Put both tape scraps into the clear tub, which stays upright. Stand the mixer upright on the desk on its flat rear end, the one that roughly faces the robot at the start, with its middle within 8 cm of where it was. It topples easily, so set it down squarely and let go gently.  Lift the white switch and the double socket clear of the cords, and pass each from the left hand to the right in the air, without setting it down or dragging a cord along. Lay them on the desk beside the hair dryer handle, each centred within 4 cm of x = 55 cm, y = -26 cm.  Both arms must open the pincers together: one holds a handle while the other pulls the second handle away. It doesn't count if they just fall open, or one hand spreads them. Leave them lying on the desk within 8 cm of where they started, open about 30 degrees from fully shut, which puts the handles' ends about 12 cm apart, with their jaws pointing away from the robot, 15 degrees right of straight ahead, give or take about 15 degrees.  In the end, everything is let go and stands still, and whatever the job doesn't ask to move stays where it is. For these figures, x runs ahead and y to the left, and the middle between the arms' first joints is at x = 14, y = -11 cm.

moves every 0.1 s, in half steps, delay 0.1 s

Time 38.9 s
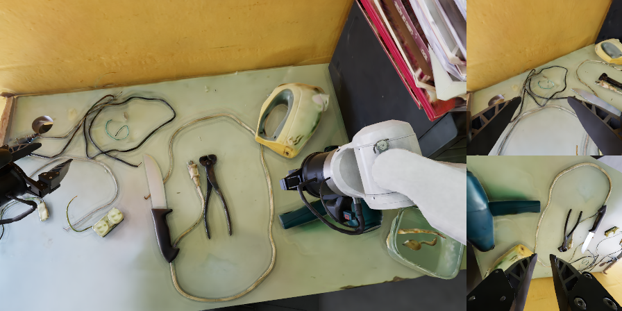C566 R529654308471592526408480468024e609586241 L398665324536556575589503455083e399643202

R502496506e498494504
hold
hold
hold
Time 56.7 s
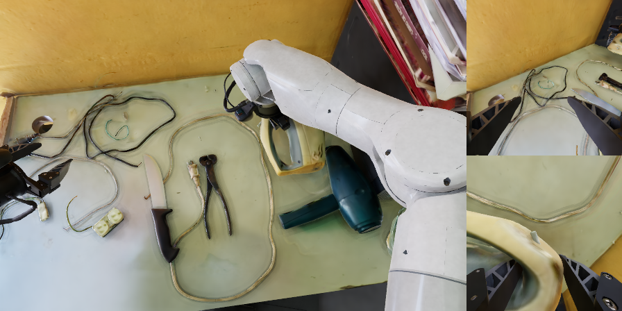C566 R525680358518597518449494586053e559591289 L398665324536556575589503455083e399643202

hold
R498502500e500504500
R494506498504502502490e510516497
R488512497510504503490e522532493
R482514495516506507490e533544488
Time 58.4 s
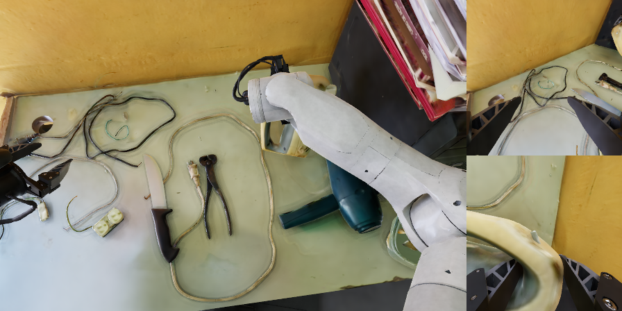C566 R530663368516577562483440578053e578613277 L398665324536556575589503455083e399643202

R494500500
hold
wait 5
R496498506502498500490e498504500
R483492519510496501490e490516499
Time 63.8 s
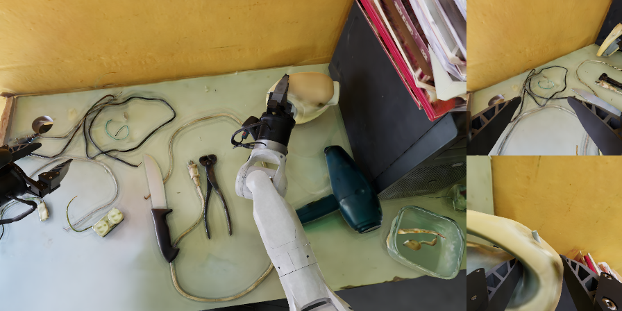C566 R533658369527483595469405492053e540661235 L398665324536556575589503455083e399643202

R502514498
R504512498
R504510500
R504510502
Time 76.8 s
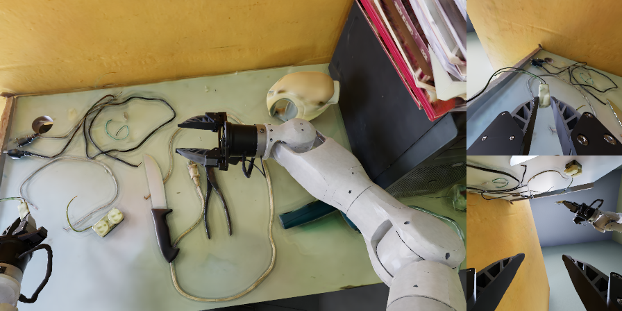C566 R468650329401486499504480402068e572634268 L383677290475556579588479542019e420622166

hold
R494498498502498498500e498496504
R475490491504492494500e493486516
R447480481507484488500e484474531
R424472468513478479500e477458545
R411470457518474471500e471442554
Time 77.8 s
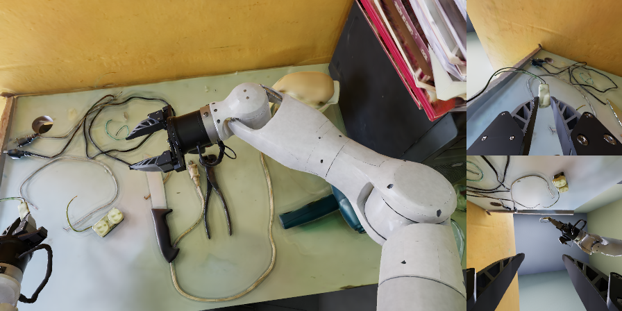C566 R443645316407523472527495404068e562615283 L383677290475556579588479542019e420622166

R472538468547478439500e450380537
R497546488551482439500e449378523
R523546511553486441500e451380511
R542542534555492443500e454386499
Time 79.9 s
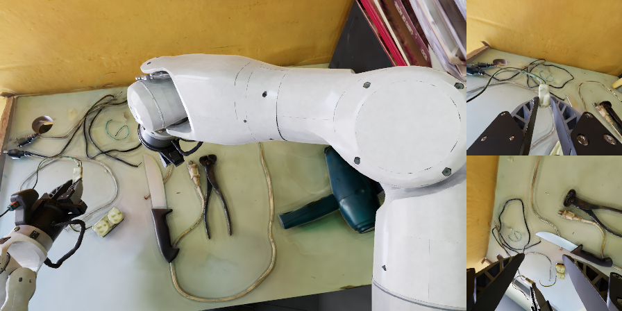C566 R454659326470594514554529421068e540567287 L413674314518549585596471496019e405631181

L648476559507578510490e415518625
L624480537501576516490e419498629
L587488519497568522490e429480622
L549492509496558526490e440464610
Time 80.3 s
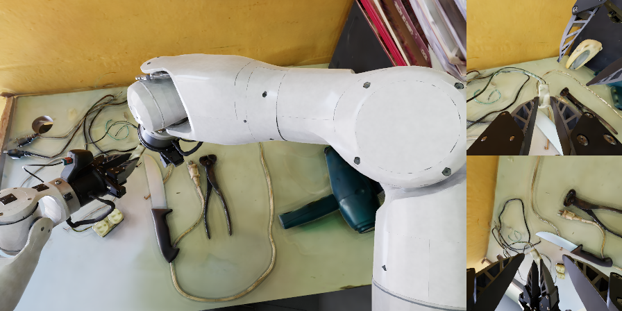C566 R454659326470594514554529421068e540567287 L444669324559551563580478443019e388633206

L518498501492546527490e451456593
L496498500491534525490e464454572
L484498501493522520490e475462550
L484498503497512512490e486476529
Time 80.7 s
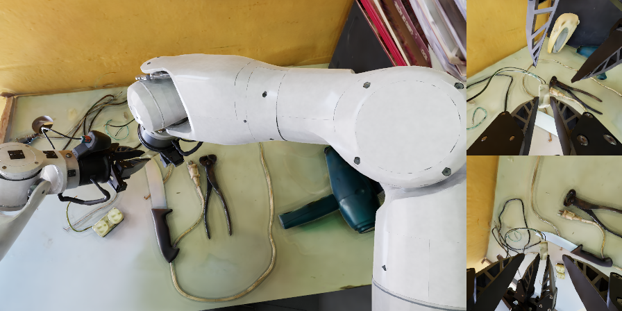C566 R454659326470594514554529421068e540567287 L448669323565565540561487422019e378625223

L492498504e495490512
L498500504
L498498502
hold
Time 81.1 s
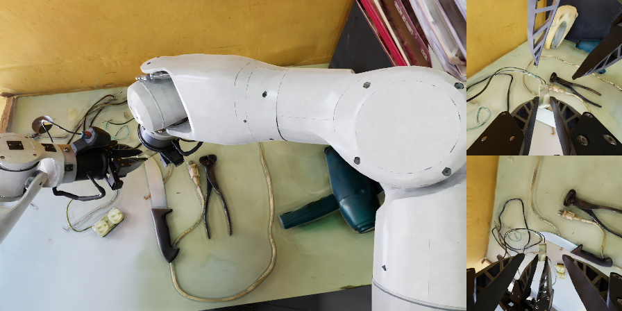C566 R454659326470594514554529421068e540567287 L447669324564568536558488420019e377623226

hold
hold
hold
R498508502500500500467
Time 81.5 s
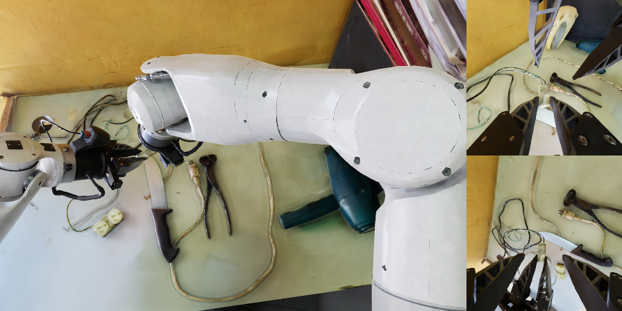C566 R454659326470594514554529421068e540567287 L446669324564568537559488420019e377623226

R496516502500500500467
R494518504500500500480
R496518504
R496516504
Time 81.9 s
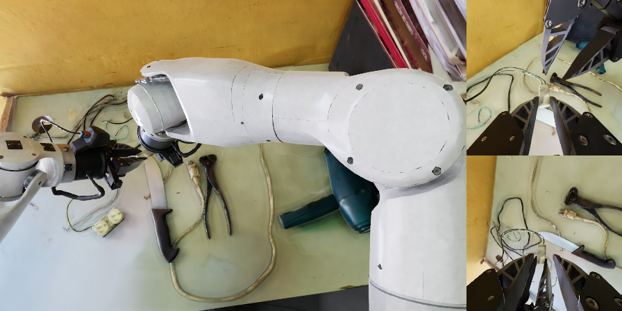C566 R453661326469594514554530421036e539569287 L446668324564568537559488420019e377623226

R498516504
R498514504
R498510502
R498508502
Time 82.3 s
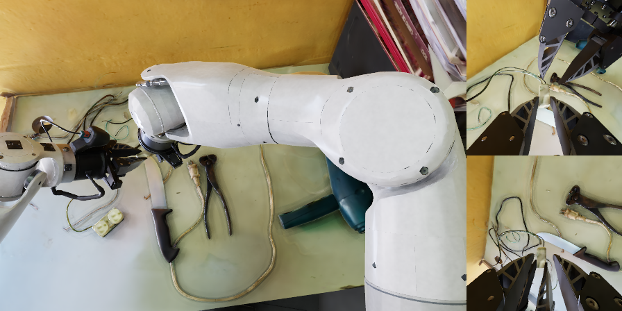C566 R452664327469594514554530421036e538570288 L446668324564568537559488420019e377623226

R498510504
R498510504
R498510502
R500508502
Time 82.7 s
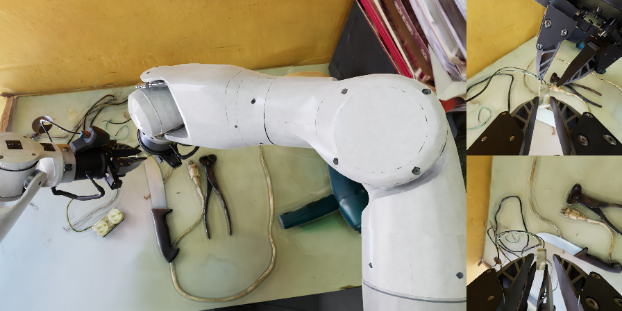C566 R452665327469594514554530421036e537572288 L446668324564568537559488420019e377623226

R500508502
R500506504
R500506502
R500506502500502498500
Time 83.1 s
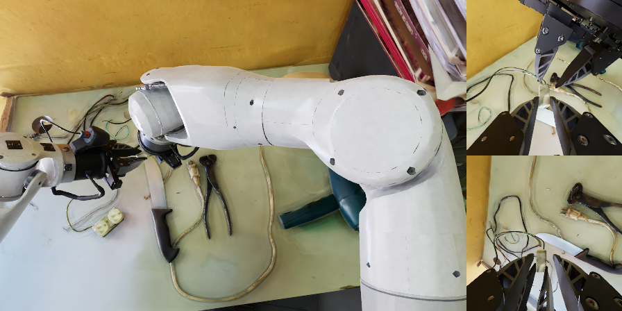C566 R452666327469594514554530421036e536572288 L446668324564568537559488420019e377623226

R498506502
R498506502
R500508502
R502508502
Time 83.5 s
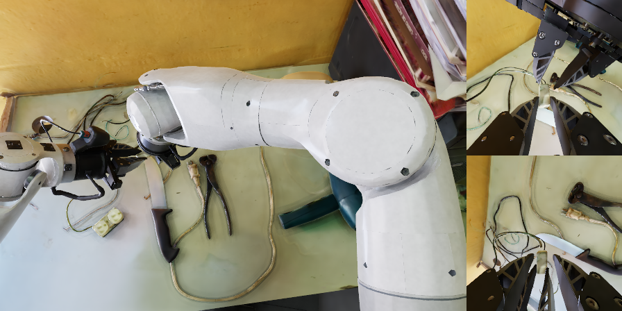C566 R451667328470594515553529421036e535573288 L446668324564568537559488420019e377623226

R500506502
R500506502
R500506502
R500504502
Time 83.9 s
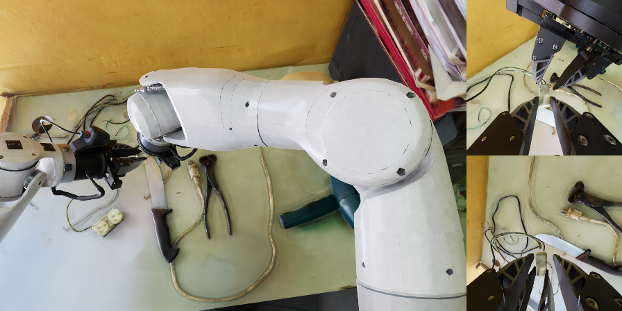C566 R451668328470594514553529420036e535574288 L446668324564568537559488420019e377623226

R500502502500500500464
R500502502500500500464
R500502502500500500479
R502502500500500500482
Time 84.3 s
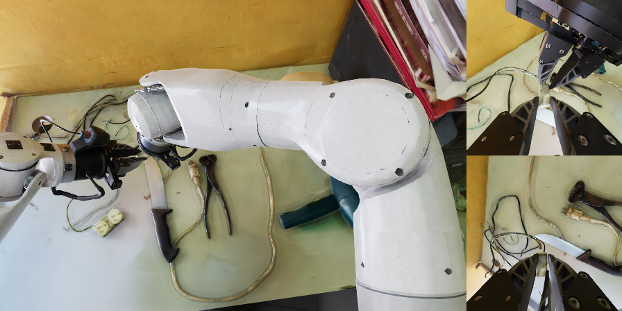C566 R451669328470594514553529420018e535574288 L446669324564568537559488420019e377623226

R502502500500500500482
R502502500500500500482
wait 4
L502500500500500500518
L502500500500500500518
L500500500500500500514
R496496500
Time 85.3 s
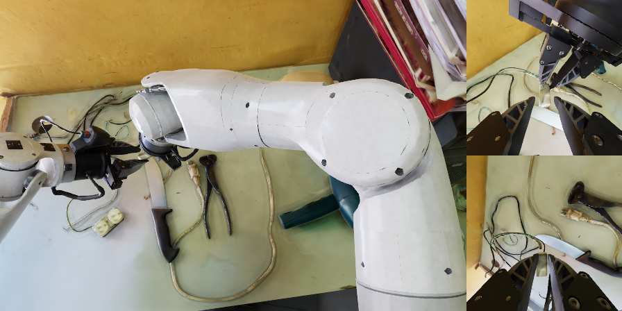C566 R451669328470594514553529420018e535574289 L446669324564568537559488420035e377623226

R496496500
R496496500
hold
L487486491
L473470484
L463448478
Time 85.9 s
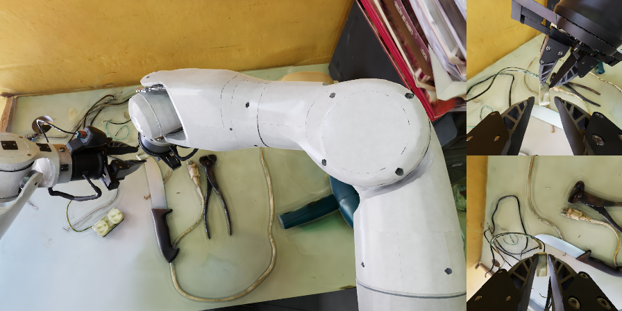C566 R451669328470594514553529420018e535574289 L444666323564567537559488420035e377622225

L458434474
L475458485
L494490496
hold
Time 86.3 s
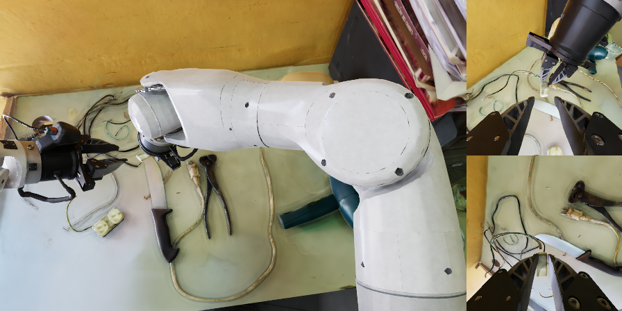C566 R451669328470594514553529420018e535574289 L438657319564568537559488420035e376619220

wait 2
R520506507500506498490e510496499
R571520522502518498490e538488500
R644540538502536494490e578480495
R712556532499550490490e609474488
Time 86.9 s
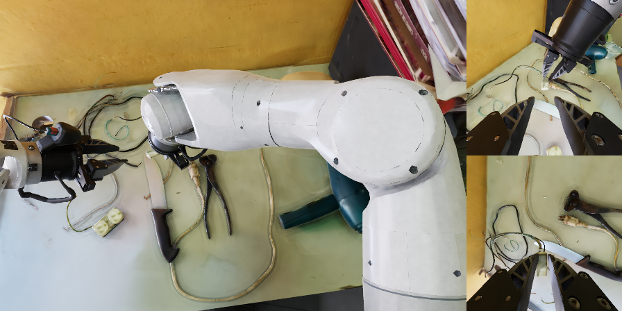C566 R460671331472594518545530416018e541572288 L438657319564568537559488420035e376619220

R751562505499560488490e627470473
R767564468495564486490e632474458
R750562427491562486490e625480449
R709552402489556489490e607488446
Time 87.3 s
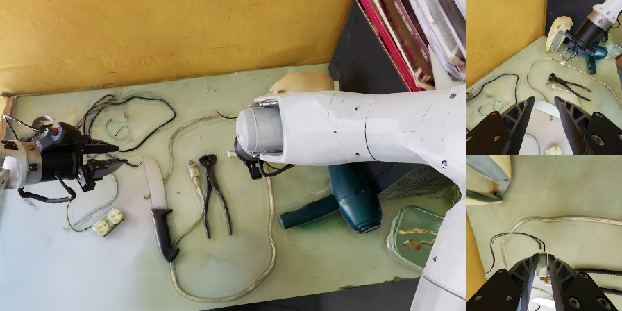C566 R510683331489596526507527404018e564567282 L438657319564568537559488420035e376619220

R652538399488544493490e583494451
R588522429492526496490e552498467
R532510468496510498490e519500487
R507504490
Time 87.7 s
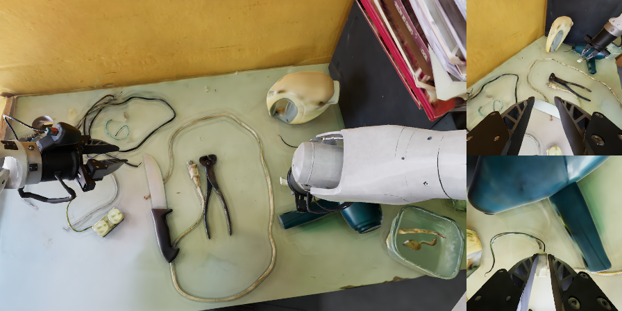C566 R536689316500598522483521404018e580566274 L438657319564568537559488420035e376619220

hold
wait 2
R500512498
R500524498
R500528498
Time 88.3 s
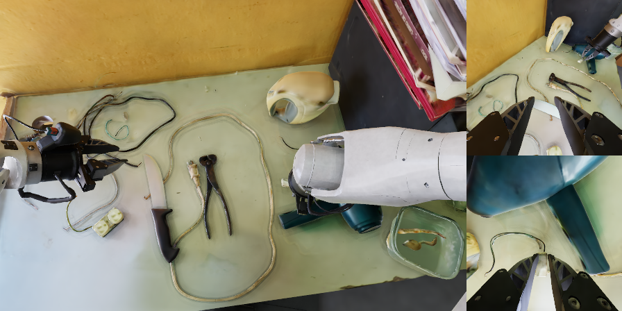C566 R537691315500598521482521404018e580567274 L438657319564568537559488420035e376619220

R500530496
R500530498
R500524498
R500518500
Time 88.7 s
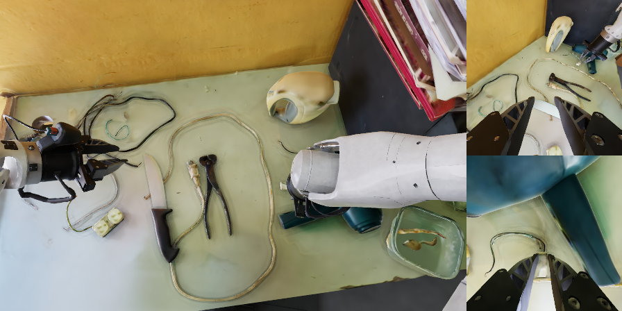C566 R537696315500598521482521404018e579571276 L438657319564568537559488420035e376619220

R500516500
R500510498500498500514
R500506498500498500512
R500504498500500500509
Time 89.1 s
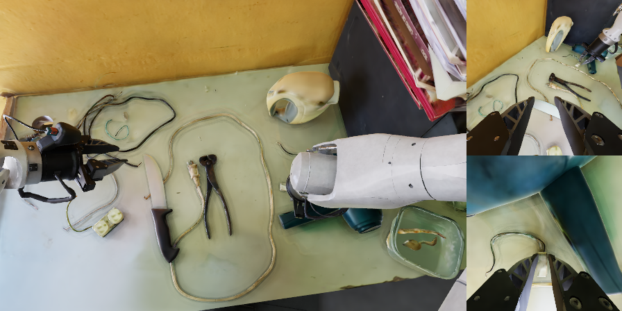C566 R537698315500598521482521404024e579572277 L438657319564568537559488420035e376619220

hold
hold
hold
R500488498
R500476498
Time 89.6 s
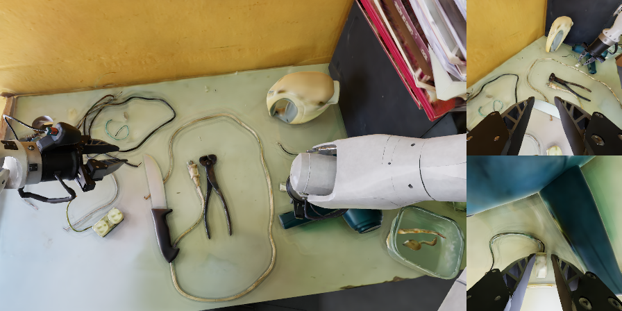C566 R537698315500598521482521404029e579572277 L438657319564568537559488420035e376619220

R500468498
R500472498
R500472498
R502470498
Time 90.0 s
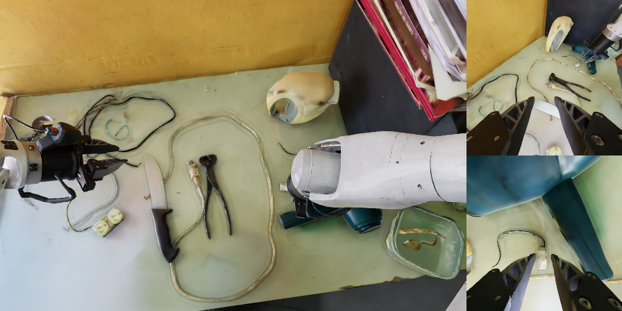C566 R537693314500598521483521404029e580568275 L438657319564568537559488420035e376619220

R502470498
R502470498
R502468498
R502468498
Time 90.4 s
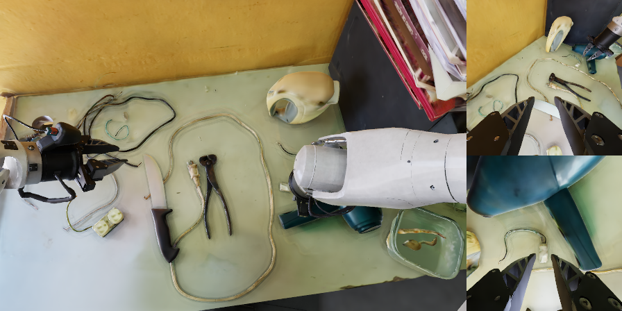C566 R537687314500598521483521404029e581565273 L438657319564568537559488420035e376619220

R500476498
R500488500
hold
hold
